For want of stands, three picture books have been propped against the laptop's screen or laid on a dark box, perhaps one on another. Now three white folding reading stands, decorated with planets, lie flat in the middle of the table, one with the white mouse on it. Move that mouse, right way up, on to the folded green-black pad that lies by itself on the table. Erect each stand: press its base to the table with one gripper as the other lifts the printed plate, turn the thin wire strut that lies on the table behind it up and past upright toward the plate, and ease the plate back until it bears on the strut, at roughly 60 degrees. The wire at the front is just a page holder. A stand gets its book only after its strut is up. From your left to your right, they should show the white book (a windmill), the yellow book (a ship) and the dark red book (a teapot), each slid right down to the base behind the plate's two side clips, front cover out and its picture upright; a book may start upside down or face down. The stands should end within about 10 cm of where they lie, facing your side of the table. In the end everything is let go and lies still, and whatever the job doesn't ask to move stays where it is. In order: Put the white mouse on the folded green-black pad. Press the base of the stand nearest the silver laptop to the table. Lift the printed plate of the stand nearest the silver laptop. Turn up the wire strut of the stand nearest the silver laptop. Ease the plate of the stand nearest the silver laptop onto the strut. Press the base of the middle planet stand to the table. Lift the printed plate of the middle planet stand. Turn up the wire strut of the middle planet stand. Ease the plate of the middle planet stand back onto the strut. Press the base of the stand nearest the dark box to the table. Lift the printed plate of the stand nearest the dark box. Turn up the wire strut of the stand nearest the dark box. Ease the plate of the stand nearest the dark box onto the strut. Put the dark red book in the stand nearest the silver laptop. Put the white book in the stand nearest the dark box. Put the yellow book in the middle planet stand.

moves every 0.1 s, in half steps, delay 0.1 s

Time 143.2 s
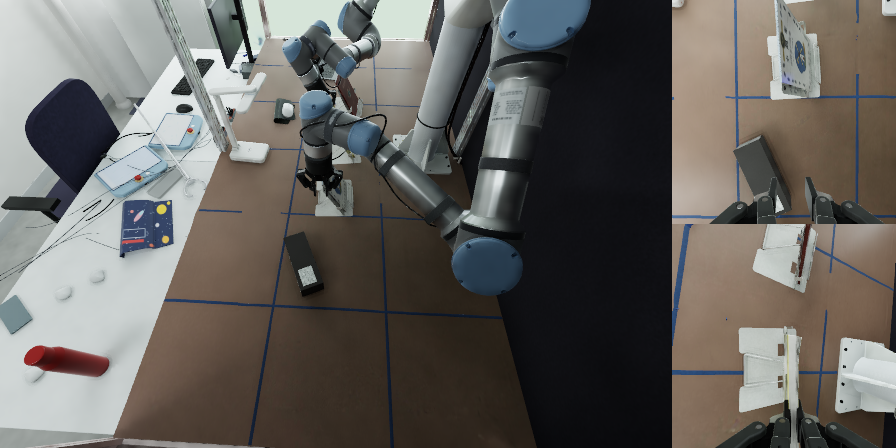C557 R495696525545589504589455505009 L488673393500600500600500494035

R502506499
hold
hold
hold
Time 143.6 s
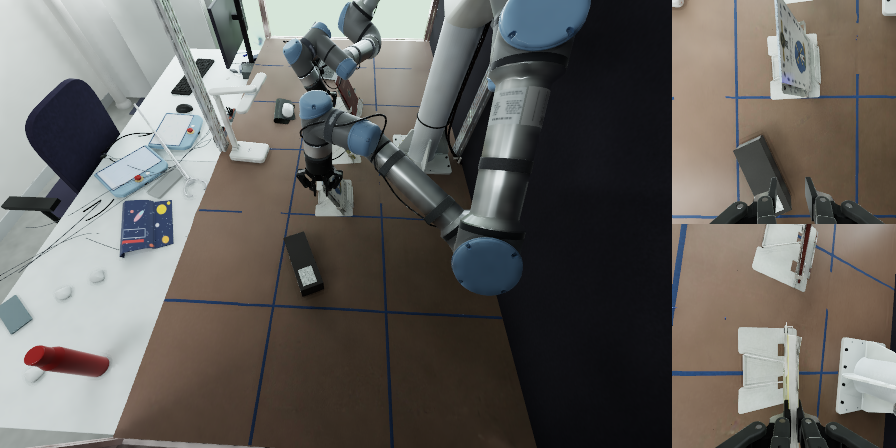C557 R496697525545589504589455505009 L488673393500600500600500494035

hold
hold
R500496500499500498526
R500496500499500498526
R498496501499500498526
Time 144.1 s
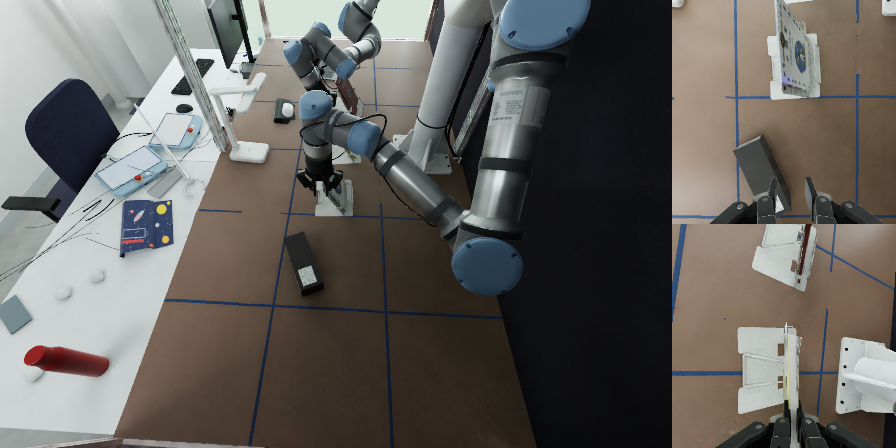C557 R496697525545589504589454505009 L488673393500600500600500494035

R498496501500500500526
R489484499500500500517
R484472497
R478456496
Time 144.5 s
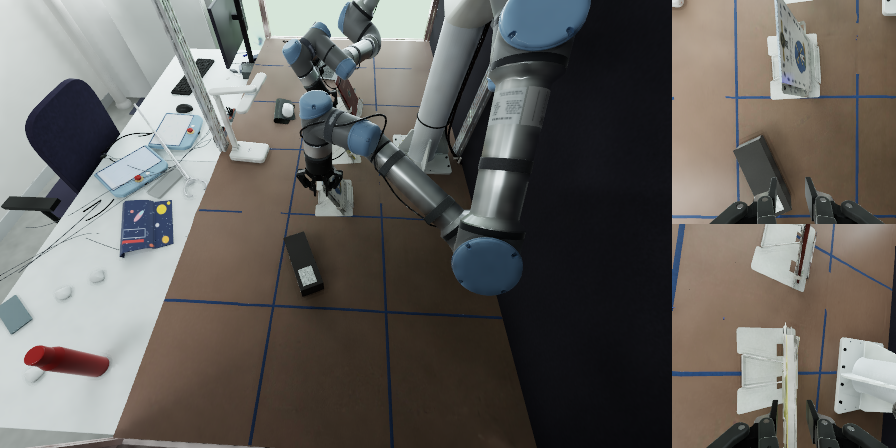C557 R496697525546589504589454505034 L488673393500600500600500494035

R472444496
R460420500
R451400505
R463410562499500509500
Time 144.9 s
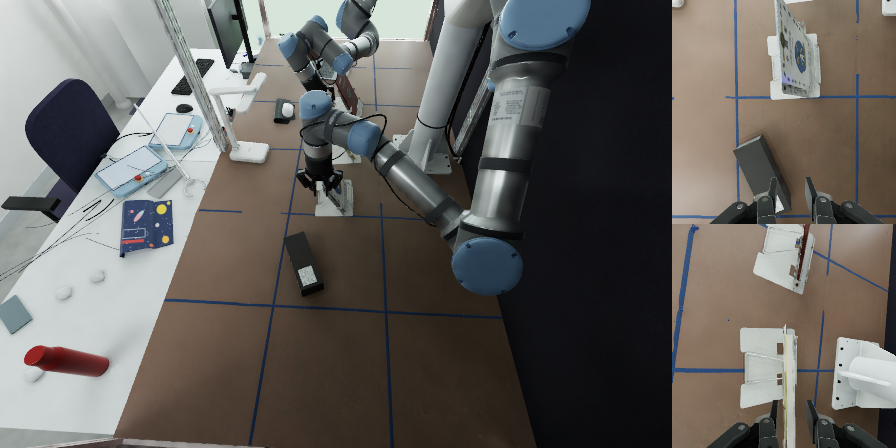C557 R492690525546589504589454505034 L488673393500600500600500494035

R478426616498500515500
R496448667498500521500
R508468707500500525500
R518478725498500528500
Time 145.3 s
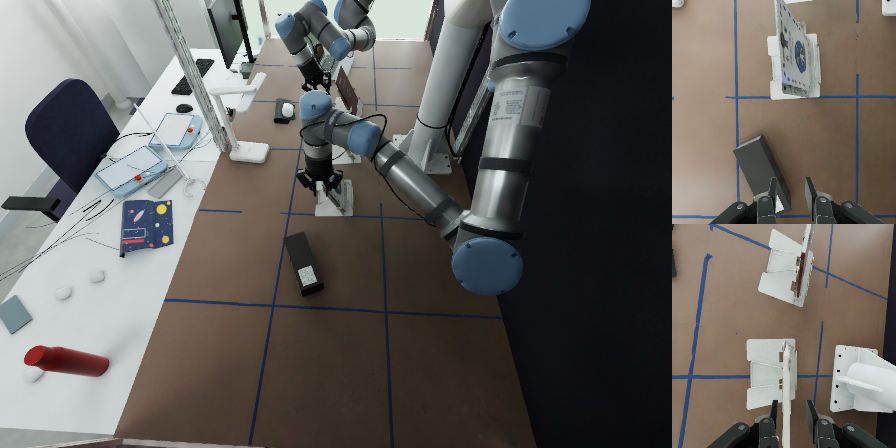C557 R489680536541591503591458506034 L488673393500600500600500494035

R523482734498500528500
R524484738498500528500
R525484740498500528500
R525486740499500530500
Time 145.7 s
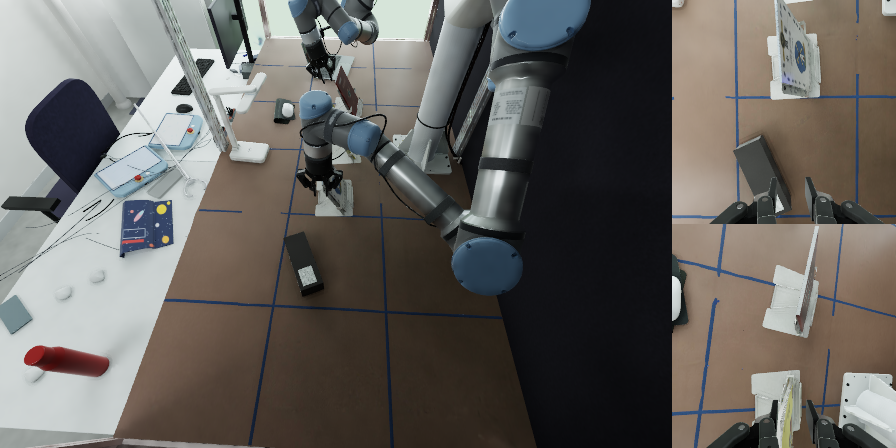C557 R491678564531595502595469506034 L488673393500600500600500494035

R527484739499500530500
R527484739497500530500
R527484739497500530500
R527484735496500528500
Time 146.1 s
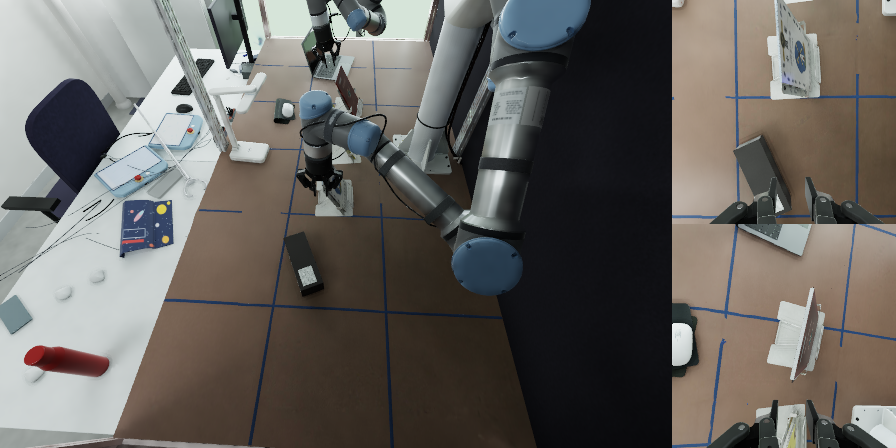C557 R493676592519598502598481506034 L488673393500600500600500494035

R526484729498500528500
R524486704500500525500
R521486682498500521500
R518488645499500517500
